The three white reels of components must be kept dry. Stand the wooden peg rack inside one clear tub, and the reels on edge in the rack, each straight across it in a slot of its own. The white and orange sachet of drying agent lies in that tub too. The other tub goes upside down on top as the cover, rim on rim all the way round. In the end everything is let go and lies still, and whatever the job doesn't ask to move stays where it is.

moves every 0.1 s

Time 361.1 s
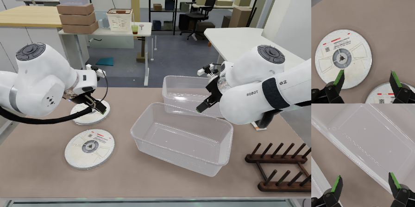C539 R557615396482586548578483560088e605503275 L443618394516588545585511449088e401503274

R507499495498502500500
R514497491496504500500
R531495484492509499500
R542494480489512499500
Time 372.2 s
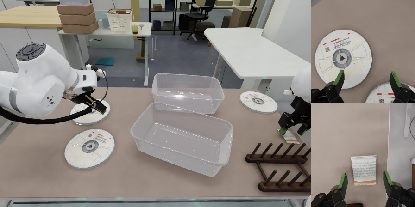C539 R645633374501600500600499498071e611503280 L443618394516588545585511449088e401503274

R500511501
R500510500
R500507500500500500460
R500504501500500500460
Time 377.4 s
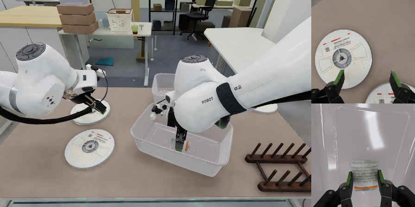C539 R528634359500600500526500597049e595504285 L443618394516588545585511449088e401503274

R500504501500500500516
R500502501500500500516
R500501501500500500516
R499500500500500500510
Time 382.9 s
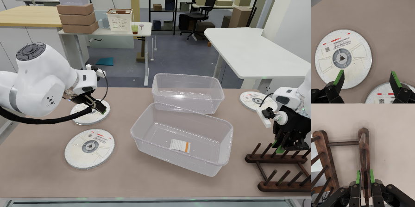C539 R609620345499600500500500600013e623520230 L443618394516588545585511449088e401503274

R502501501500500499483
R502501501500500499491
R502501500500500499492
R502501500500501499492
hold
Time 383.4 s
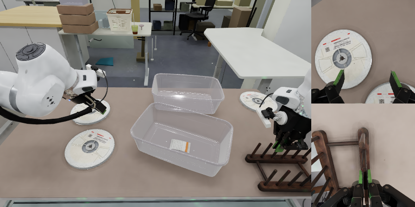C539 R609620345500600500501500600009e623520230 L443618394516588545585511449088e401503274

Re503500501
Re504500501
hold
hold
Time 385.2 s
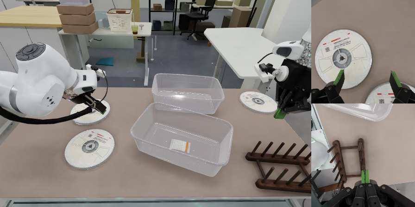C539 R595586350500600501510499600000e624518233 L443618394516588545585511449088e401503274

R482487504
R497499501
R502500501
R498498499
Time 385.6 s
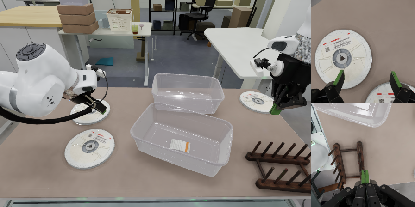C539 R593584351500600501509499600000e624517234 L443618394516588545585511449088e401503274

R497499498
hold
hold
hold
R504504499500500500536
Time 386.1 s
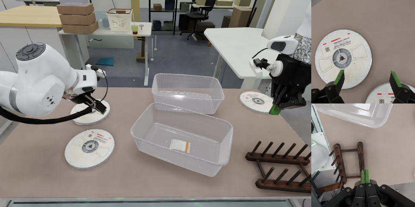C539 R593584351500600501509499600000e624517234 L443618394516588545585511449088e401503274

R508509498500500500536
R517519495500500500533
R523525494500500500524
R526529493500499500516
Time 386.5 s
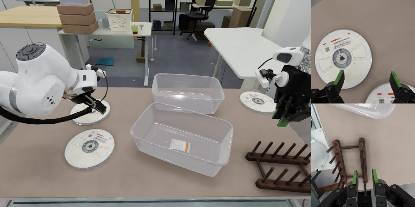C539 R600592348500600499510501600033e625519231 L443618394516588545585511449088e401503274

R525529494500499499507
R522525494
R519520495
R513513497
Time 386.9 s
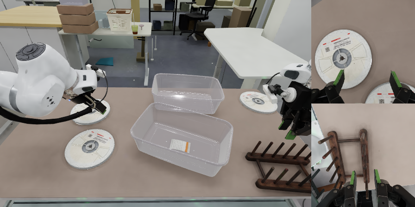C539 R608602346500600499510501600036e624521228 L443618394516588545585511449088e401503274

R509509499
R504505500
R503502500
hold
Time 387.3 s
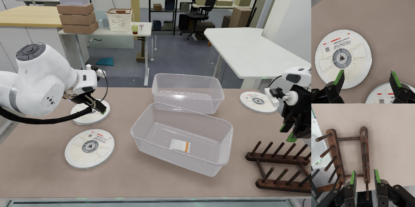C539 R609603345500600499509501600036e624522227 L443618394516588545585511449088e401503274

hold
hold
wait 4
R501506501499500500494
R502513501500500500494
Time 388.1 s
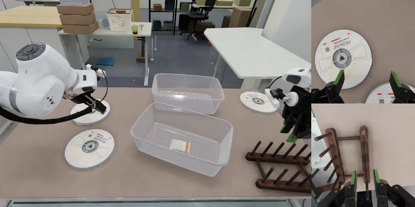C539 R610604345500600499509501600035e624522227 L443618394516588545585511449088e401503274

R502523501
R502527501
R501527501
R501525502
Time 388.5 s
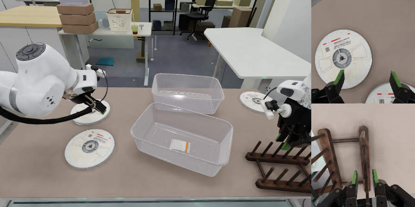C539 R610615345500600499509500600030e623520229 L443618394516588545585511449088e401503274

R500518501
R501512501
R501505501500500500470
R501503501499500500470
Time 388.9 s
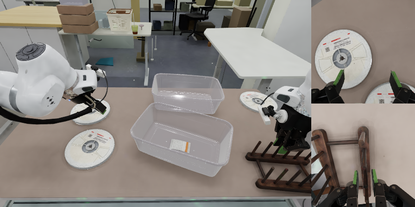C539 R610620345500600500509500600023e623519231 L443618394516588545585511449088e401503274

R500501500499500500473
R500500501500500500482e504500502
R500500501500500500491
R499500501500500500491
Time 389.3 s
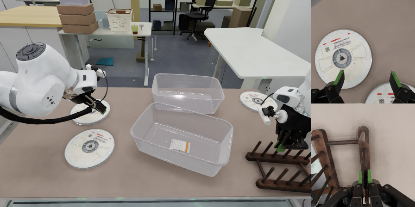C539 R611620345500600499509501600009e623519231 L443618394516588545585511449088e401503274

R499500500500500500491
hold
hold
R500491500
R500483500
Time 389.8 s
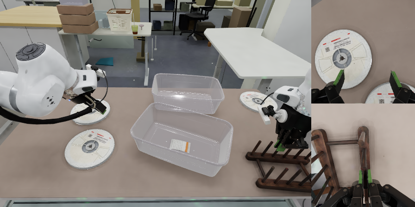C539 R611618346501600499509500600009e624519231 L443618394516588545585511449088e401503274

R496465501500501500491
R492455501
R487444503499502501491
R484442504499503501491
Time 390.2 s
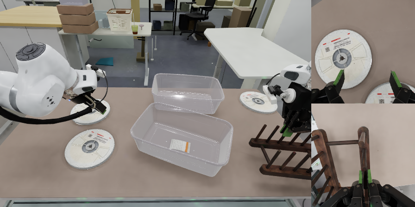C539 R607599347500600500511500599005e625521229 L443618394516588545585511449088e401503274

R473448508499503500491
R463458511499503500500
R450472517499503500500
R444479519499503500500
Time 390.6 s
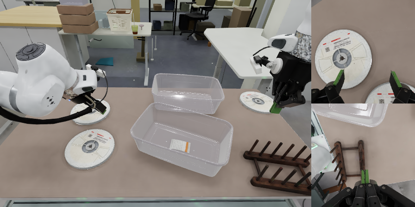C539 R590582352500600500516500599000e624516236 L443618394516588545585511449088e401503274

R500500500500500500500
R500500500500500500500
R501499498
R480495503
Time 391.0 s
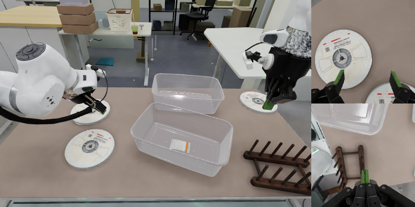C539 R587581353500600500516500599000e624515238 L443618394516588545585511449088e401503274

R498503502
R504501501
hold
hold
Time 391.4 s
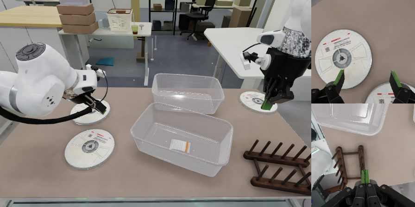C539 R587582353500600499516501599000e623514239 L443618394516588545585511449088e401503274

hold
hold
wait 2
R506505498500500500536
R511511496500500500536
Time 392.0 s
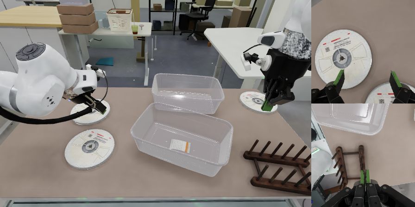C539 R588583353500600499517501599007e623514238 L443618394516588545585511449088e401503274

R521523493500500500533
R528531491500500499524
R533536490501500499516
R532535490501500500507
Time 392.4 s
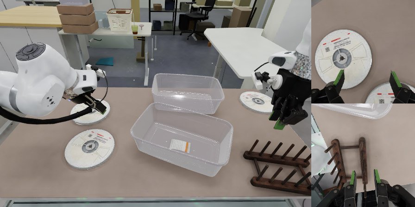C539 R599596349500600499517501599036e624518233 L443618394516588545585511449088e401503274

R527529491
R523524493
R515515497
R511511497
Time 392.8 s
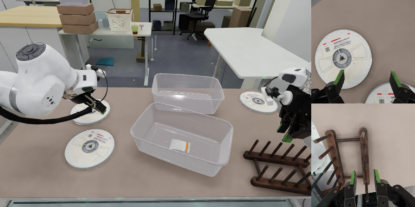C539 R607605346500600499517501599036e624521228 L443618394516588545585511449088e401503274

R506504499
R503501500
hold
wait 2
R501506500500500499494
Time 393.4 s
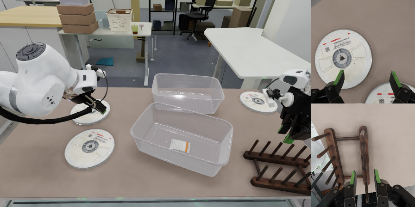C539 R608606346500600499517501599036e624521228 L443618394516588545585511449088e401503274

R502513500500500499494
R502522500
R502526501
R501526501
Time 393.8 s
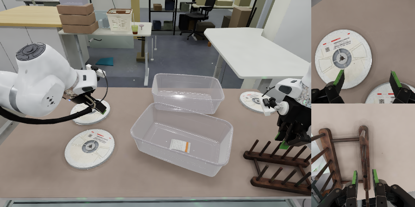C539 R609614345500600499517501599030e623520230 L443618394516588545585511449088e401503274

R501525501
R501518501
R501512501
R501505501500500500470
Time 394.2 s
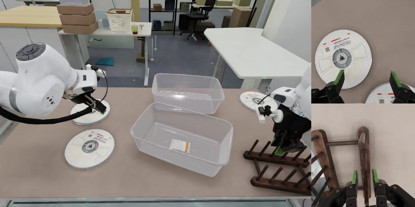C539 R609621345500600499517501599029e622518232 L443618394516588545585511449088e401503274

R501503500500500500470
R501501500500500500473
R501501500500500500482
R501501500500500500491
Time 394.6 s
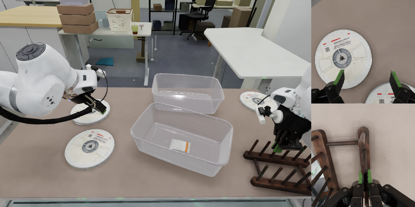C539 R609621345500600499517501599009e622518232 L443618394516588545585511449088e401503274

R501501500500500499491
R501495501500500499491
R501490501
R501485507
R500484512
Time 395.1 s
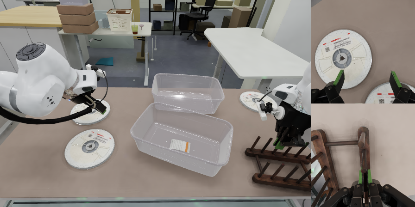C539 R610618347501600500517500599009e622518232 L443618394516588545585511449088e401503274

R498486518
R498488521
R499488523
R499488522
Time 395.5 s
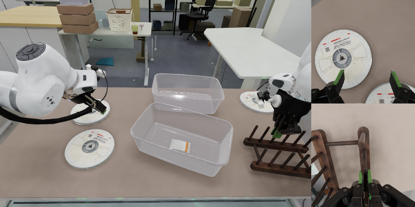C539 R610613356502600500517500599009e622512241 L443618394516588545585511449088e401503274

R499490518
R498491514
R498495507
R498497502
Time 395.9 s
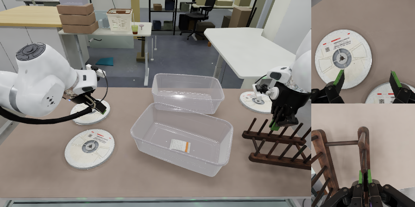C539 R610610361502600500517500599009e621510246 L443618394516588545585511449088e401503274

R498499499
R498499499
R498499499
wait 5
R500494500
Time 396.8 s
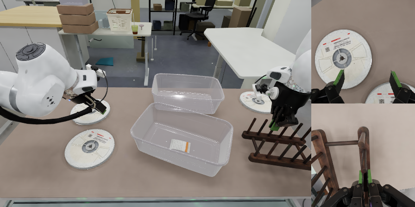C539 R610610360501600499517501599009e621510246 L443618394516588545585511449088e401503274

R500489500
R498479500500501500491
R497474500
R490468501
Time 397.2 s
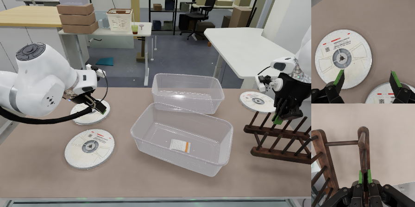C539 R609601361501600500517500598009e622511244 L443618394516588545585511449088e401503274

R484465502500502500491
R472469504
R466474505
R461484506499502500491
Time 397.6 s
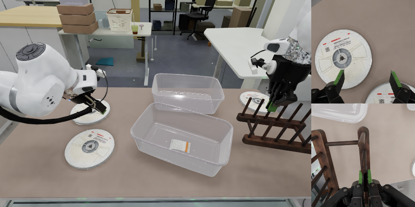C539 R597589362500600500519500598009e622511245 L443618394516588545585511449088e401503274

R460488508
R459492508
R458494508500502499491
R457497507
